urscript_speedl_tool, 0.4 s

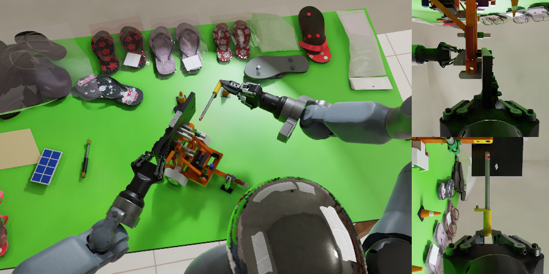R 50 1021 677, -89 1 45, -1 -100 -1, 14. L -100 972 476, 46 -13 88, -89 -1 46, 12. Camera 1206, 0 90 44, 100 0 0

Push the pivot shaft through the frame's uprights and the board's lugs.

speedl(in_tool([0.016, -0.001, 0.018, 0.00, 0.00, 0.00]), a=5) # right
rq_move(255) # right
speedl(in_tool([0.000, 0.000, 0.000, 0.00, 0.00, 0.00]), a=5) # left
rq_move(255) # left
